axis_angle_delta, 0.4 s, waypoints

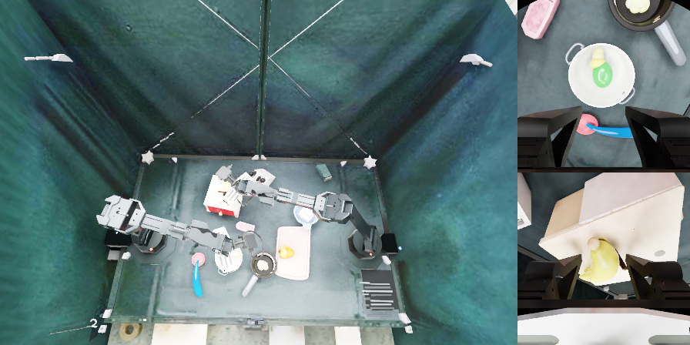R 200 126 103, 29 43 -85, -83 56 0, 54. L -84 122 171, -1 -1 -100, -95 -32 1, 46. Camera -239 21 1207, 43 -1 -90, 3 -100 3

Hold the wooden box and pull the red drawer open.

right position: -0.3 -0.1 5.0; rotation: -0.12 0.04 0.99 5.9; gripper: 5.5
left position: 3.6 1.1 -1.8; rotation: -0.12 -0.49 0.86 15.2; gripper: 3.7
